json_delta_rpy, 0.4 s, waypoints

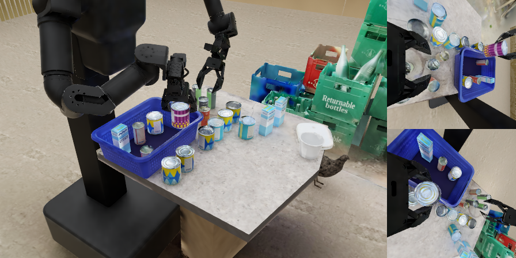R 242 50 202, -21 38 -90, 88 48 0, 72. L 165 369 130, 0 -59 -81, -100 1 0, 69. Camera 873 -823 865, -45 69 -57, 84 55 0

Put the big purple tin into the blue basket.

{"right": {"position": {"x": -72.7, "y": -29.6, "z": -19.4}, "rotation": {"roll": -0.1, "pitch": 0.4, "yaw": -4.6}, "grip": 0.33}, "left": {"position": {"x": 0.1, "y": 0.0, "z": 0.1}}}
